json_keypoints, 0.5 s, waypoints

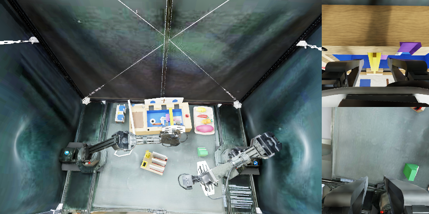R -138 -213 259, 1 -1 -100, 98 18 1, 24. L 238 -70 87, 70 6 -71, -10 99 -1, 46. Camera -198 29 1249, 43 -2 -90, 2 -100 3
{"right": {"points": [-138.7, -211.9, 378.7, -159.4, -216.9, 258.6, -116.1, -208.8, 258.9]}, "left": {"points": [153.5, -77.5, 172.1, 234.2, -36.8, 86.5, 240.8, -102.6, 87.0]}}

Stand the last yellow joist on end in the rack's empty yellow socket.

{"right": {"points": [-138.8, -211.8, 378.7, -159.1, -217.0, 258.6, -116.3, -208.9, 258.9]}, "left": {"points": [153.0, -79.4, 167.0, 233.8, -37.7, 81.9, 240.6, -103.8, 81.9]}}
